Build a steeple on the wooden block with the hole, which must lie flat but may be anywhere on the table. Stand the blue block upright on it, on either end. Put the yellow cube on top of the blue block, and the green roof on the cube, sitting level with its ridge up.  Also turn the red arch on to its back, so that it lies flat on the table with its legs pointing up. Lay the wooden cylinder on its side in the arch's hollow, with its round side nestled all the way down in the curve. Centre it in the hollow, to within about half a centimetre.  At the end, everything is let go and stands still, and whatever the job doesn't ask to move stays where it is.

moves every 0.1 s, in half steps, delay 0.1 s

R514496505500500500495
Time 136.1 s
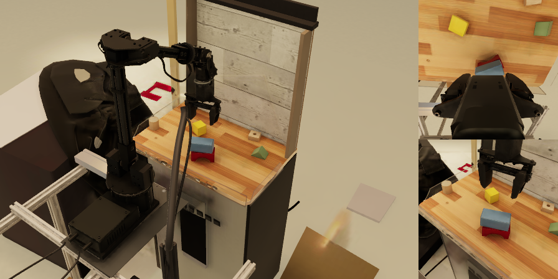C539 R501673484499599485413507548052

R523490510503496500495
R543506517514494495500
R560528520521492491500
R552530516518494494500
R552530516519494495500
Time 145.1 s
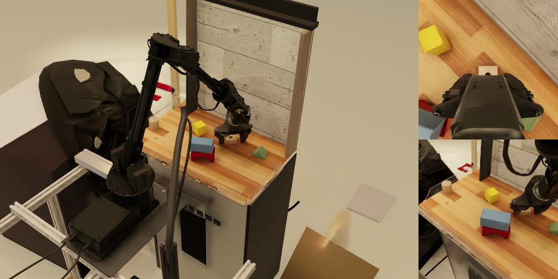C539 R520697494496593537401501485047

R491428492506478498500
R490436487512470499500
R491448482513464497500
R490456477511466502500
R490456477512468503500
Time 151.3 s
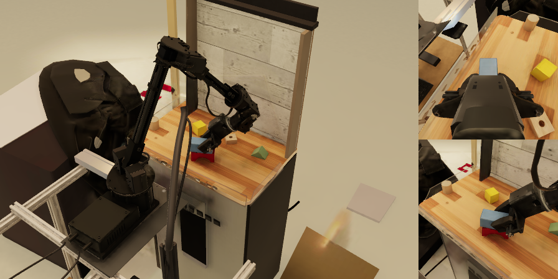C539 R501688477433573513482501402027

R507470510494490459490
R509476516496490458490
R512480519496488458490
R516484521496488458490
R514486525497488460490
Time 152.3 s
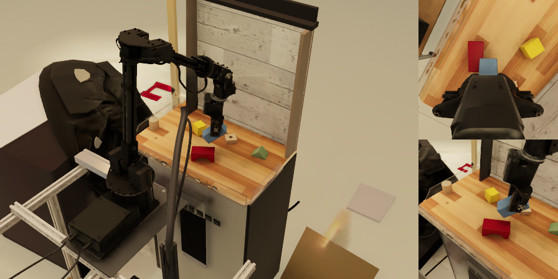C539 R510682483494600500497500400027

R515494526500490460490
R515496526501488459490
R513496527502486460490
R512496526502488460490
R512498526504488459490
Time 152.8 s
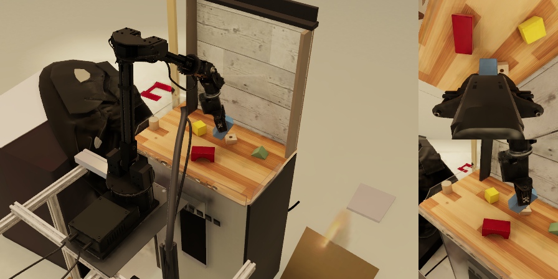C539 R515682488530595499504498400027

R511502527504486462490
R511504527504486462490
R508508524504488462490
R505514519501488469490
R499514516501490479490
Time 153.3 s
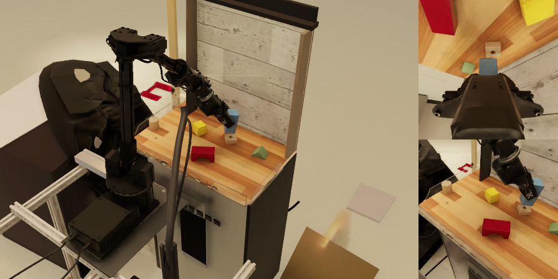C539 R520682493562578506510499401027

R496514511502494489490
R495516506501494492490
R495516506501494492490
R495516506501494492490
R495514506501496494490
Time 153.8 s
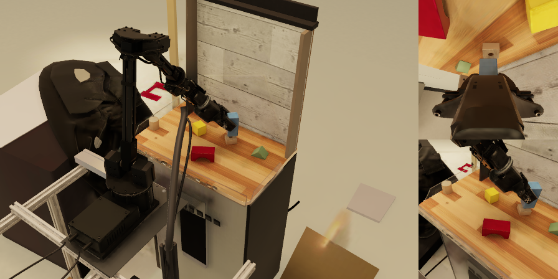C539 R521685494570571508514498401027

R494510505
R494504505
R495500506
R496500505
R496498505
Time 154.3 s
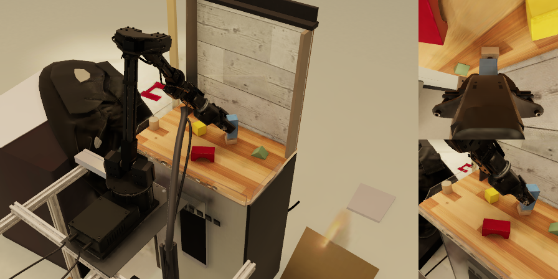C539 R521687494571570509514498401027

R498498504
hold
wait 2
R501502504502500499490
R503504508
R502506509503500500490
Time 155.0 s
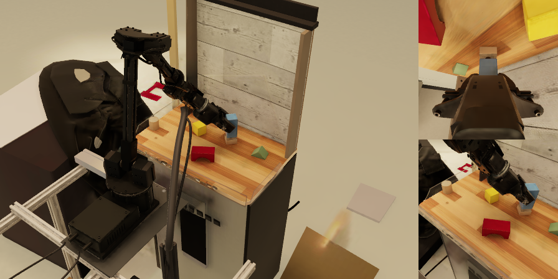C539 R520687495571570510515499401027

R503504510
R503502508
R502502506
R501500504
R501500504
hold
R501500504
R501500502502500499520
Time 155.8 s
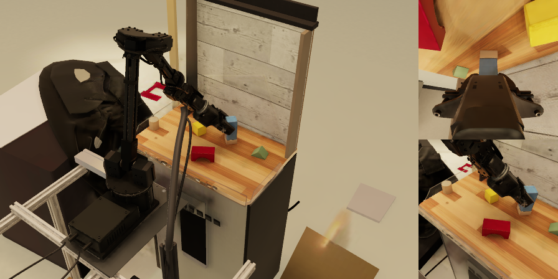C539 R520689495571570509514498401027

R501500502502500499520
R501500502500498500515
hold
hold
hold
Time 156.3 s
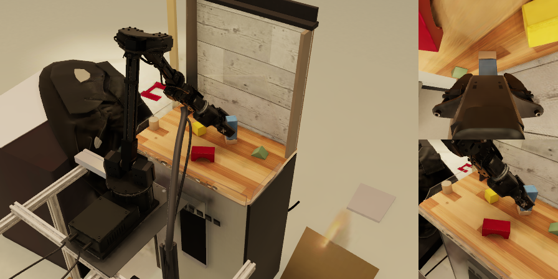C539 R520689495571570510515499401046

hold
R500480500
R500462500
R491438492
R483418485
R466450465504512505500
R452490454501518512500
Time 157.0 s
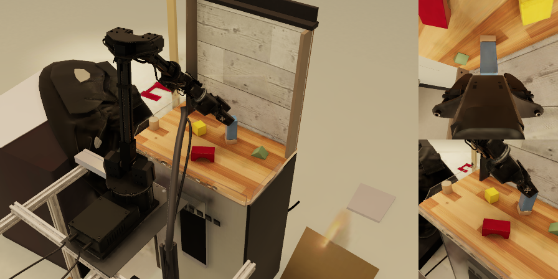C539 R519678495571570511516500401046

R456512456498516514500
R458522459498518517500
R456528456499522518500
R461528459497520515500
R469522466497514510500
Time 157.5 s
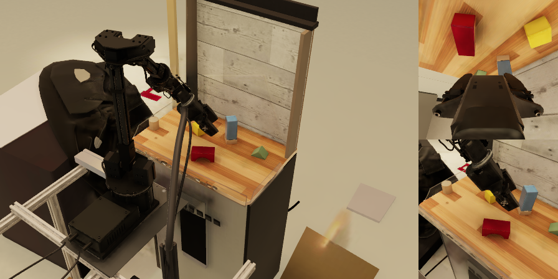C539 R508682485562579501502499400046

R473520471499508506500
R475518474499506506500
R479514479499506506500
R484512482501506504500
R487512487
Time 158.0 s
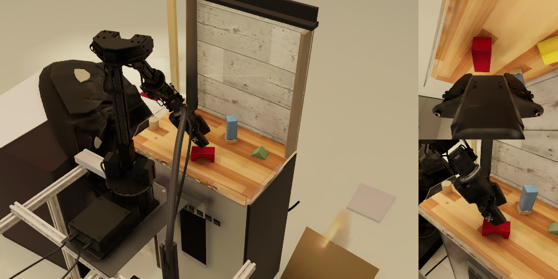C539 R503686479558581495495497400046

R491512492
R491514492
R492516489
R493516490
R495512494
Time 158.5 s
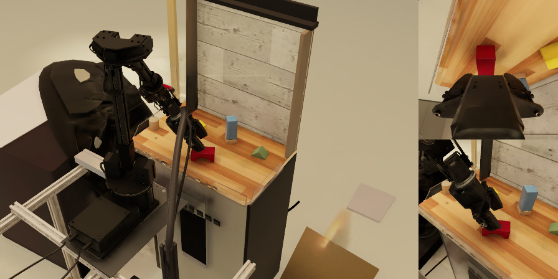C539 R501688478557582496493500400046

R498506494
R498504494
R498504494
R499502496
R498502497
R499502496
R499502496
hold
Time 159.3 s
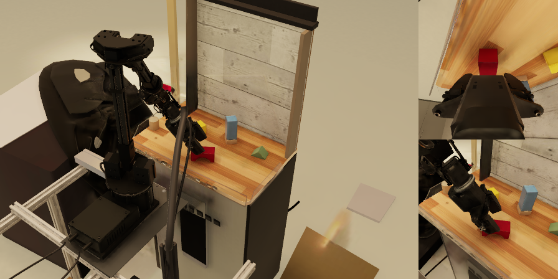C539 R501689477557582495493499400046

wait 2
R500510500
R500520500
R499518498
R499516498
R498514501
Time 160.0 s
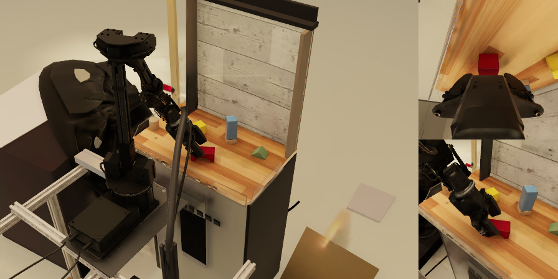C539 R501693477557582495492500400046

R497516500
R499516498
R499516498
R499516498
R500512500
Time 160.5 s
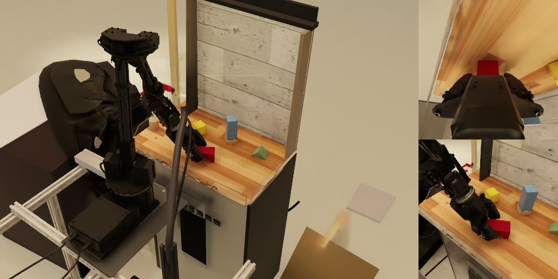C539 R501696477557582495492500400046

R499506498
hold
hold
hold
R500500500500500500465
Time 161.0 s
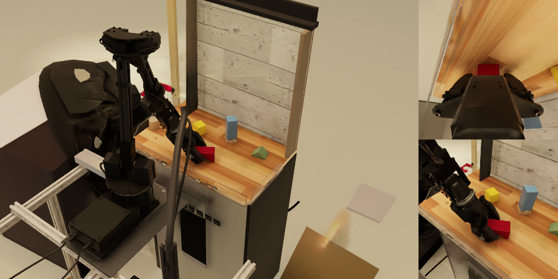C539 R501697477557582495492499400046

R500500500500500500465
R500500500500500500478
R500500500500500500483
R500500500500500500483
R500500500500500500483
R500484500500500503490
R500466500500502507490
